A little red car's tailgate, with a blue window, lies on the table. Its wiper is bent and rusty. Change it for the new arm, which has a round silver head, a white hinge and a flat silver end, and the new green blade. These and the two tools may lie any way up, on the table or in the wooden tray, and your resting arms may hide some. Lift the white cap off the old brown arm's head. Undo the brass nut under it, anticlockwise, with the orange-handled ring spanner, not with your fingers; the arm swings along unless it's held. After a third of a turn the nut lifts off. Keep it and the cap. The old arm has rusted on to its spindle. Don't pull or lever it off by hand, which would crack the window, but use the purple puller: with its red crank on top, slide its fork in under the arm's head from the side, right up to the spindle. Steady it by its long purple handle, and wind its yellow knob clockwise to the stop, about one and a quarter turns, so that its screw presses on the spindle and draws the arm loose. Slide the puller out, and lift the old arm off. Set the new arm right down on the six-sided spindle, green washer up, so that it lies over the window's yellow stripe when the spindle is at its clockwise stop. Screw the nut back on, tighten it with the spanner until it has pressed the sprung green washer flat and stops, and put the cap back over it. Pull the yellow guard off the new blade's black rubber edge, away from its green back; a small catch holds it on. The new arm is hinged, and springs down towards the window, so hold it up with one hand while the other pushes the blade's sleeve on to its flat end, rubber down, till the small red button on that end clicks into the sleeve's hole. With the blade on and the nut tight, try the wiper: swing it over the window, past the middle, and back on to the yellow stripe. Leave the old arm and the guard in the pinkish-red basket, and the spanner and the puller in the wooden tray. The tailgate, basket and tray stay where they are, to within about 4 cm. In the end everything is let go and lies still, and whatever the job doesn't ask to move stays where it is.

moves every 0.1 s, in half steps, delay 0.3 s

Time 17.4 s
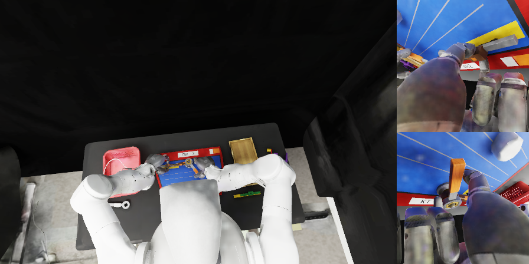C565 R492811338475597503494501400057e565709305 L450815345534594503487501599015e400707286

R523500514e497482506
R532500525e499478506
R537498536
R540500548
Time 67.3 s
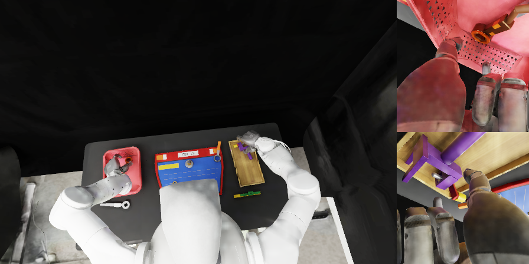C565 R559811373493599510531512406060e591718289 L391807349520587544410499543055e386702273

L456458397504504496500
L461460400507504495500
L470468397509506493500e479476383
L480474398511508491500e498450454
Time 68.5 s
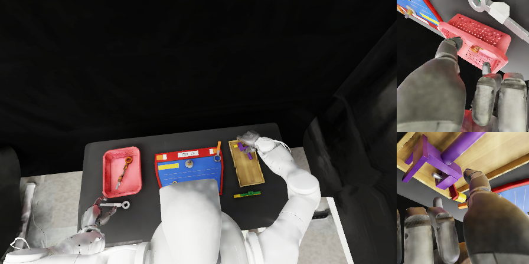C565 R559811373493599510531512406060e591718289 L384801289540577549420503560055e370693229

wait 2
L506508499
L510516497502500500500
L513522495504502500500
L514524497
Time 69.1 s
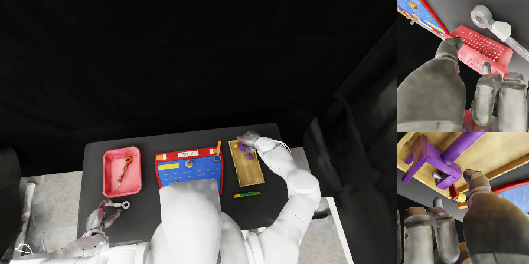C565 R559811373493599510531512406060e591718289 L387805287542576549421504561055e370698226

L514524497504500500500
L514522497
L513520493502502500500
L510518501
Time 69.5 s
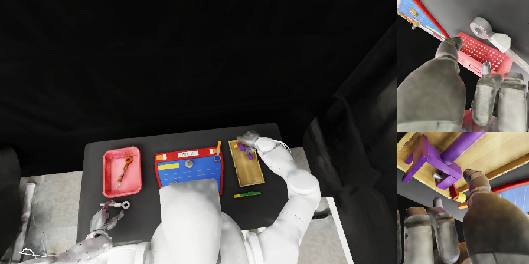C565 R559811373493599510531512406060e591718289 L390809287542575550422502562055e370705223

L510518505e511530467
L507516507e514530463
L507520495
L508514503
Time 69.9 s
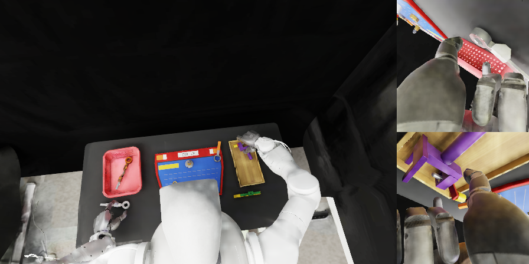C565 R559811373493599510531512406060e591718289 L392813287543574551423500564055e372711219

L506512505
L504510504e515524471
L504508504e517524468
L504512496
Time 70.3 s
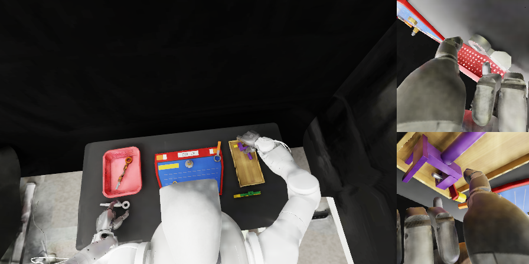C565 R559811373493599510531512406060e591718289 L394817288543575551423501563055e374716214

L504508502
L504506504
L504506504e514518479
L502506504e516520475
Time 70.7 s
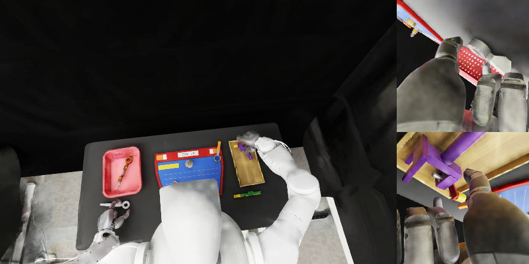C565 R559811373493599510531512406060e591718289 L394819288543575551423501563055e377720209

L502508498
L504506502
L502506504
L502506504
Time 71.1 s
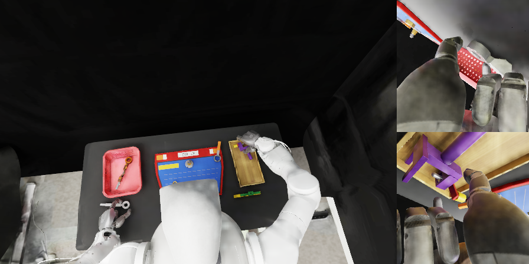C565 R559811373493599510531512406060e591718289 L395820289543575551423501563055e379723206

L502504502
L502502502e509510491
L504504504e511512489
L504508500
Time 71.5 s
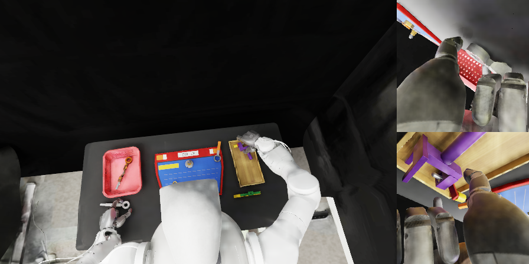C565 R559811373493599510531512406060e591718289 L395821290543575551423501563055e380725206

L502504502
L502502502502500498460
L500500502502500500460
L500500500500500500467
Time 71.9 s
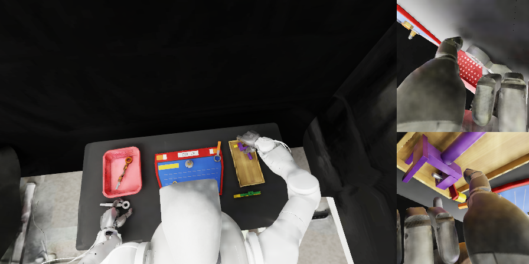C565 R559811373493599510531512406060e591718289 L396822290543575551422501563055e381726205

L500500500500500500467
L500500500500500500467
hold
R498484498 L498496496
